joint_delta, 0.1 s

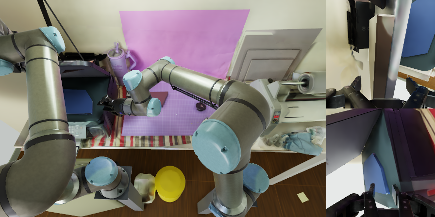R joints 136 -69 89 8 66 79, 303 362 237, 28 86 -43, -13 -40 -90, 37. L joints 112 -106 97 -110 -81 -75, 379 655 457, 37 33 -87, -90 -11 -42, 88. Camera -192 32 974, 55 4 -83, 5 -100 -2

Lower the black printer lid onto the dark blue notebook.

R488482527493490494499 L506508511485495504491
